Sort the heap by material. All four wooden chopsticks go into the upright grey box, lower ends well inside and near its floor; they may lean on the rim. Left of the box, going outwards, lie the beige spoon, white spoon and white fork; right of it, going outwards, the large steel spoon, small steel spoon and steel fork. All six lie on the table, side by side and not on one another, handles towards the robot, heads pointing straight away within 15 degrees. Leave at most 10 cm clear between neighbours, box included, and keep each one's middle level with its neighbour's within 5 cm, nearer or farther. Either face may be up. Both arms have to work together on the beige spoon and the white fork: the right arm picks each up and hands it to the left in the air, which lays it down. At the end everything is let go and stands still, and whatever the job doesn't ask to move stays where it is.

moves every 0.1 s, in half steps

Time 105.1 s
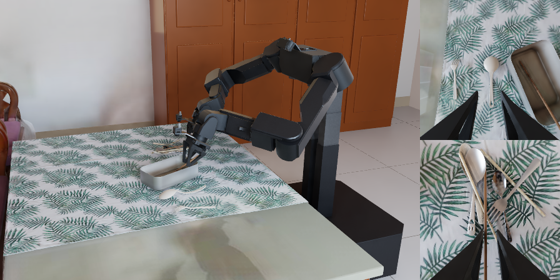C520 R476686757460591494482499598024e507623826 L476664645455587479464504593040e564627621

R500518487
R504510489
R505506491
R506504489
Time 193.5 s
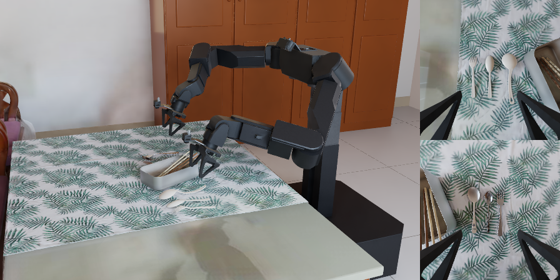C520 R454662730459591490466495594100e492587798 L485664628454587484466499594099e580632615

hold
hold
hold
hold
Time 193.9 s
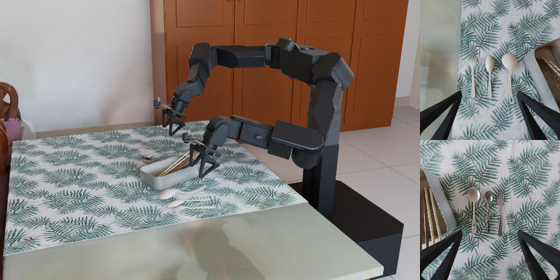C520 R454662730459591490466495594100e492587798 L485664628454587484466499594099e580632615

hold
hold
hold
hold
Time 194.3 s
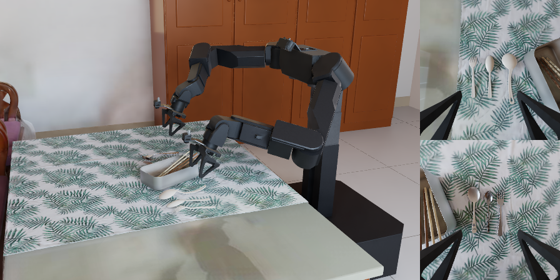C520 R454662730459591490466495594100e492587798 L485664628454587484466499594099e580632615

hold
hold
hold
